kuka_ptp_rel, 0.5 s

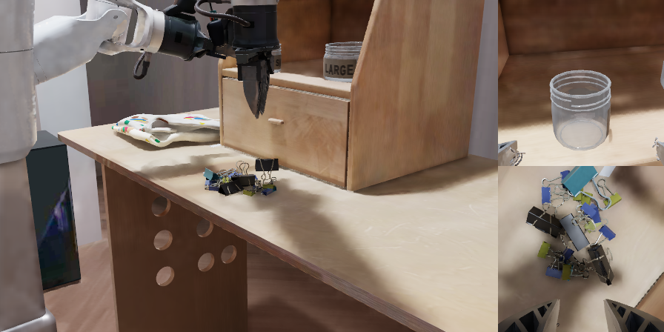R joints -14 -54 6 -99 -11 30 89, 403 -88 137, 0 0 -100, 84 54 0, 27. L joints 102 -92 -79 -124 7 37 -8, 486 82 213, 93 -24 -26, -25 -97 0, 83. Camera -197 -792 323, 61 74 -29, 77 -64 -1

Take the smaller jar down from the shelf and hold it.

R: PTP_REL {A1 5.29, A2 -0.22, A3 -8.64, A4 0.17, A5 2.50, A6 -29.19, A7 -6.05}
R: GRIP(26.9)
L: PTP_REL {A1 -9.15, A2 -1.85, A3 -0.18, A4 11.38, A5 0.10, A6 -2.14, A7 0.57}
L: GRIP(74.6)
